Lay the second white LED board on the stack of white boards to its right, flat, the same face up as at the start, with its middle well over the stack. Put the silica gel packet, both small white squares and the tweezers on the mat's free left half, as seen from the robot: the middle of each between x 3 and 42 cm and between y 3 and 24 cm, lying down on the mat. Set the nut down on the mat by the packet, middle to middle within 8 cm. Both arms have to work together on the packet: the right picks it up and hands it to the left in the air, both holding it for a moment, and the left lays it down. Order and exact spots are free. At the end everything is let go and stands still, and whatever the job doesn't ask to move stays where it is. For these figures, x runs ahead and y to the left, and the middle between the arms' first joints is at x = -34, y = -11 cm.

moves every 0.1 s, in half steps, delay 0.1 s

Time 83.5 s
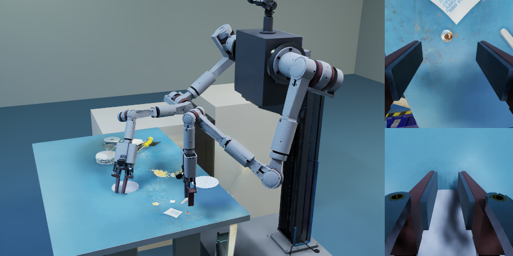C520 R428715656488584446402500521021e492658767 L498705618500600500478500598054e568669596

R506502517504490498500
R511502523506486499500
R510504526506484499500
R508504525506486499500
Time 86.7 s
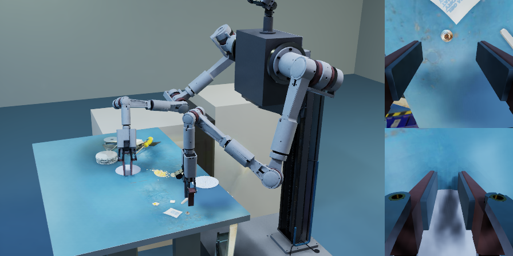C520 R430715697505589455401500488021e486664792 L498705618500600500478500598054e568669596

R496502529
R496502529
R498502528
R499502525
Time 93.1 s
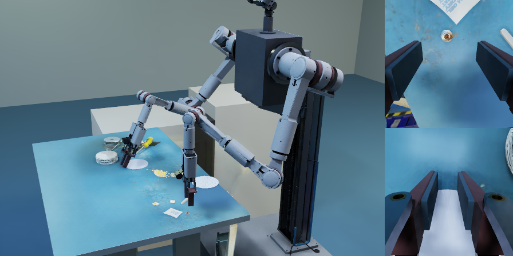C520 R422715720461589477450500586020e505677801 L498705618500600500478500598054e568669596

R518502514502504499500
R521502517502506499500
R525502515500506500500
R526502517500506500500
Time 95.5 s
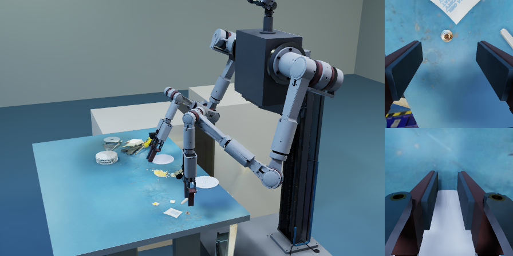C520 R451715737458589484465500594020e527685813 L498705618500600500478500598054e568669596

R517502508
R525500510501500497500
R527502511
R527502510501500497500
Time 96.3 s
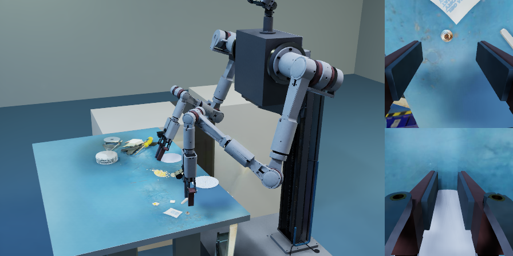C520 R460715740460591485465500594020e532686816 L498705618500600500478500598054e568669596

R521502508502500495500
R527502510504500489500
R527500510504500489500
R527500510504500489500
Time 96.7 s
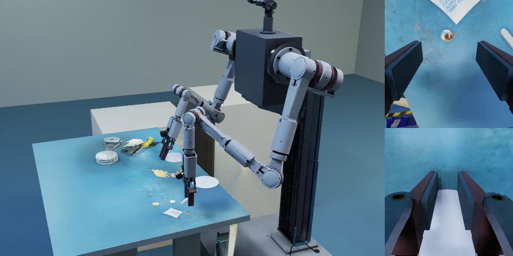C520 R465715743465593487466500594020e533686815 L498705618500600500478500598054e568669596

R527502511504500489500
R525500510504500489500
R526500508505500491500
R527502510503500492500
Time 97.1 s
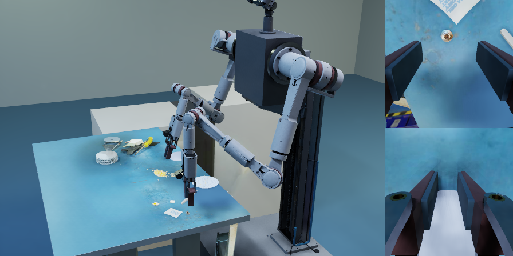C520 R471715745472596490466499594020e533686814 L498705618500600500478500598054e568669596

R526500508501500493500
R516500506
R500500500
R493498499
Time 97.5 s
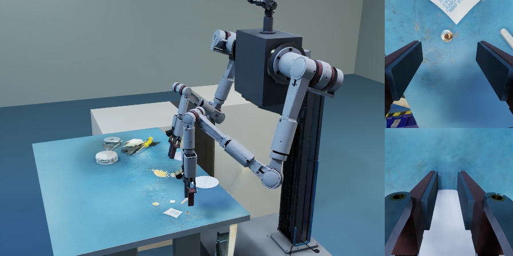C520 R475715746477597492466500594020e534686813 L498705618500600500478500598054e568669596

R495488498
R496478497
R503482501502500495512
R509490505503500492512
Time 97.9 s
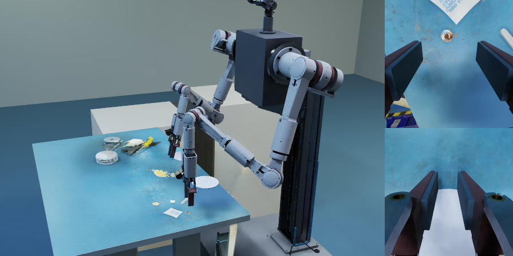C520 R476713747479597493466500594022e532686811 L498705618500600500478500598054e568669596

R510492502503500492508
R510494502503500492500
R508494503502500495500
R508494503502500495500
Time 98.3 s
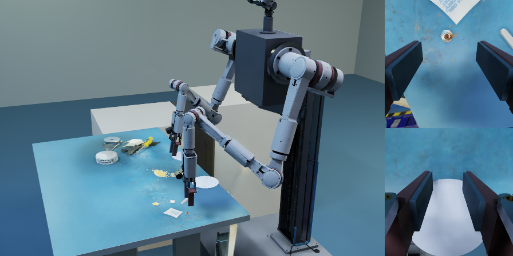C520 R478712747484599495466500594031e529685808 L498705618500600500478500598054e568669596

R505496502
R507490501500500500510
R513482505500500500510
R516478506500500500506
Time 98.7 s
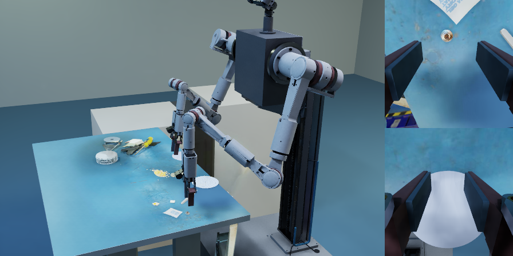C520 R480710748487599496466500594036e528685807 L498705618500600500478500598054e568669596

R508486503e488498503
R502494499e489498505
hold
hold
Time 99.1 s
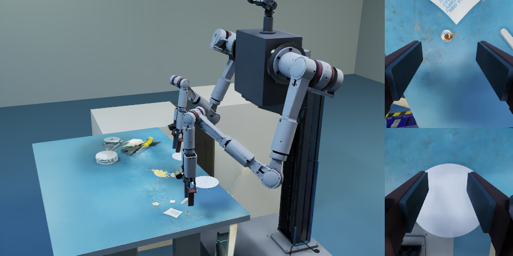C520 R482707748487599495466500594039e527685807 L498705618500600500478500598054e568669596

hold
R510496506513496505500
R520490510527492511500
R513492505518494509500
R513494500517492508500
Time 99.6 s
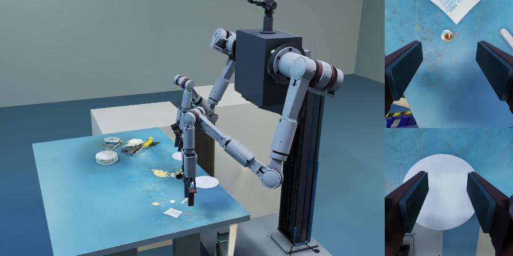C520 R484706750483598506462488592039e524684805 L498705618500600500478500598054e568669596

R521494508525492510500
R517494503520492508500
R517496503520492510500
R522496505524490513500
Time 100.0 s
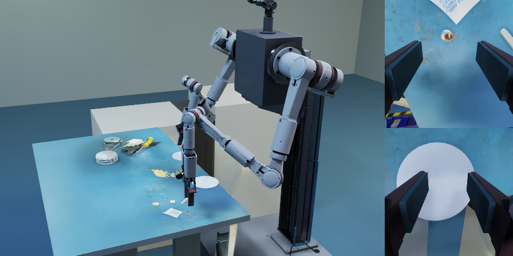C520 R488705751475595520459471587039e520683801 L498705618500600500478500598054e568669596

R519496502518492509500
R519498502519492511500
R524500504524490513500
R521500501519492511500
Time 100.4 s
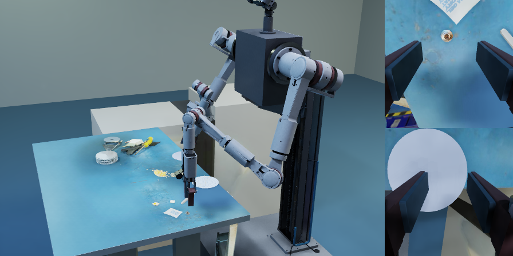C520 R492704752465588533458454578039e518682797 L498705618500600500478500598054e568669596

R520500500517490512500
R524502504521488512500
R521504503519490511500
R520504500518490514500
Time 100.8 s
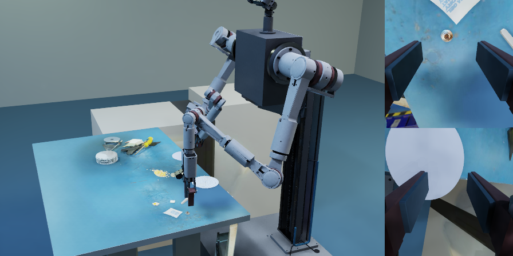C520 R497705753455579542457440567039e517681793 L498705618500600500478500598054e568669596

R524506500520488515500
R520506500517490512500
R518508500517488512500e538510495
R518508500518486514500e549514501
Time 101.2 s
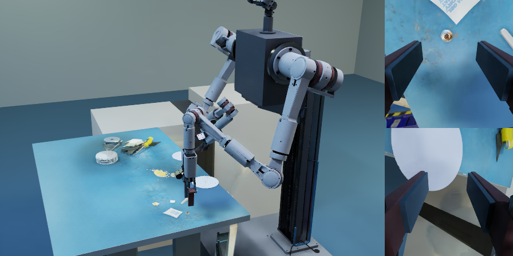C520 R501706753446569548458428556039e518681790 L498705618500600500478500598054e568669596

R523510502516488510500
R518510500514488511500
R513510500515488513500e598522524
R520514504514488511500e605520530
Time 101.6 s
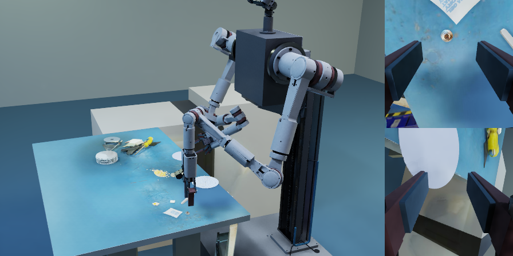C520 R504707753433555550463417542039e529684792 L498705618500600500478500598054e568669596

R520512504510492506500
R512510501510492506500
R506510499511492508500e565504520
R510512502510492506500e563502521
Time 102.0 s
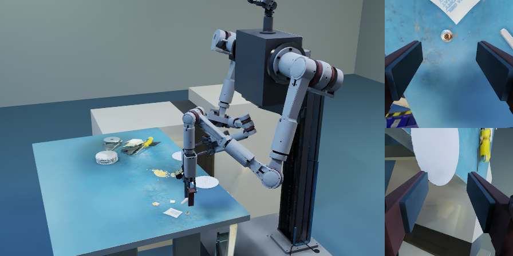C520 R506709753426546549467411532039e544687796 L498705618500600500478500598054e568669596

R511510504509492505500
R508510503507494506500
R503504501504496505500e546498514
R504506503506496504500e552496515
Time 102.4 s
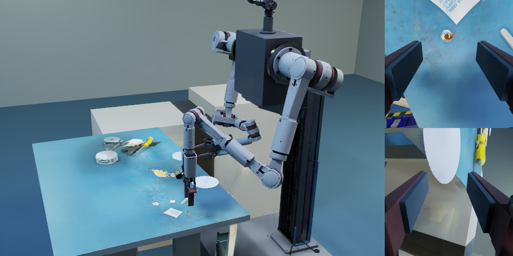C520 R507711753421540547469408526039e553687799 L498705618500600500478500598054e568669596

R505510502506496504500
R504508500505496502500
R501504502504496503500e544494513
R501504502504496505500e556492516
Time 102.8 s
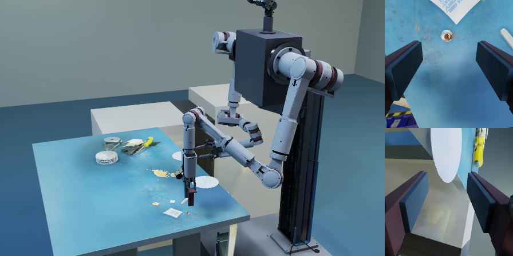C520 R507712753418535546471406521039e560686801 L498705618500600500478500598054e568669596

R509510505505496502500
R503508501504496503500
R500504500504496503500e544490508
R502504499504496503500e557488508
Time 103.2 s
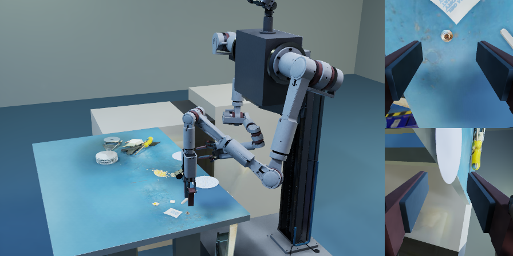C520 R508713753416532544473405518039e566685803 L498705618500600500478500598054e568669596

R508508507505498502500
R503504501
R500504500501498502500e541488503
R500504500502496504500e554484506
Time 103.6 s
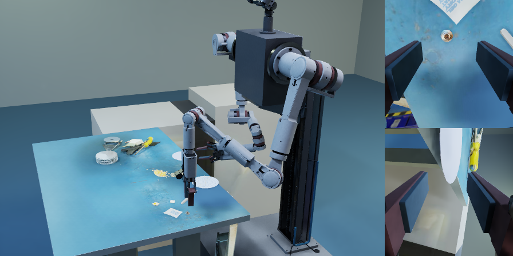C520 R508714754415529543474404514039e573684805 L498705618500600500478500598054e568669596

R506508504505498502500
R503506501505498502500
R500502500e536486501
Re536486501
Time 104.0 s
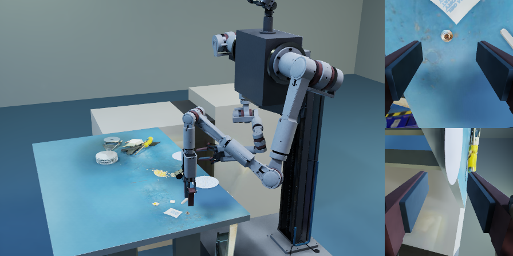C520 R508715754413526542476403511039e579682805 L498705618500600500478500598054e568669596

R504504505
hold
hold
hold
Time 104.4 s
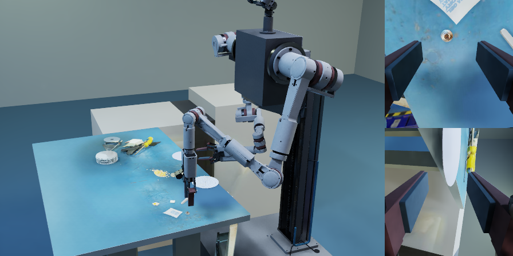C520 R507715753413525541477403511039e583680805 L498705618500600500478500598054e568669596

hold
R489502501
R476502500
R472502502
R472502502e511496499
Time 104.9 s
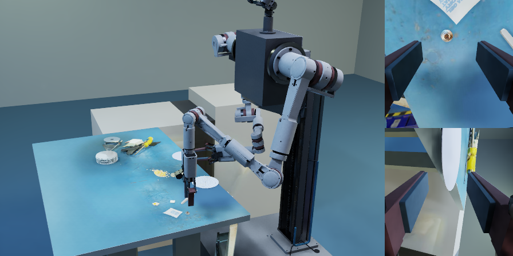C520 R505715753413525541477403511039e583681805 L498705618500600500478500598054e568669596

R480502500e519492498
R495496504500500500485
R501488502500500500485
R500486500500500500474
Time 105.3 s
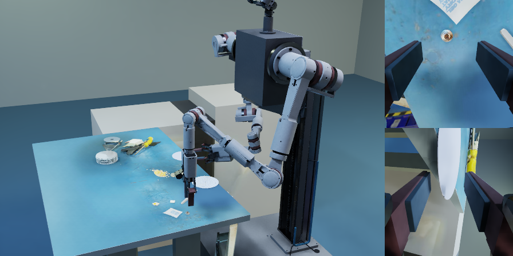C520 R501715754413526541477403511030e584680805 L498705618500600500478500598054e568669596

R500482500500500500483
R500484500500500500483e518492500
R500486500500500500493e520492500
R499482503
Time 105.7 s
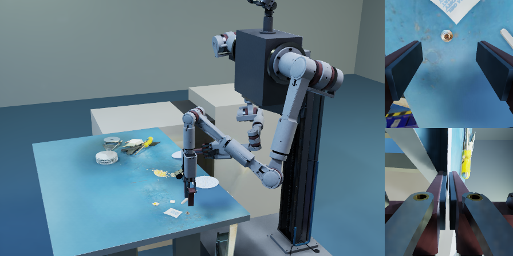C520 R501712754412525541478403511003e586679805 L498705618500600500478500598054e568669596

R495476503
R496484502
R496484502
R495478503
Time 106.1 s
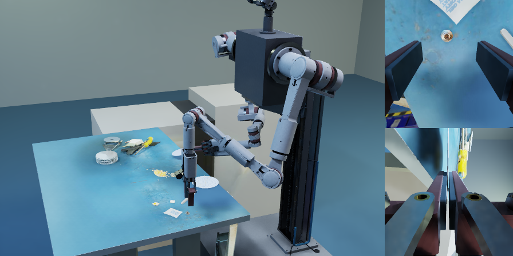C520 R501708754412525541477403511002e587679805 L498705618500600500478500598054e568669596

R493474503
R493474503
R495484504
R499496503
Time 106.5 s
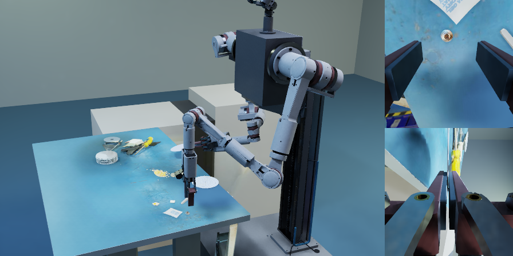C520 R500702754412526541477403511002e588679806 L498705618500600500478500598054e568669596

hold
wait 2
R485498496e496502495
R447498487e483506479
R400496476504500503499e470510459
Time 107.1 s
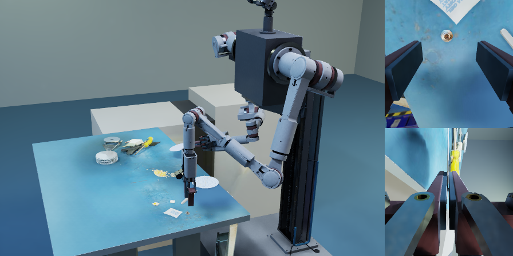C520 R498702754412526541477403510002e587679806 L498705618500600500478500598054e568669596

R360492471506500504499e455510442
R331488470503498501499e442510430
R314484473e434506421
R313480480500498500499e429498416
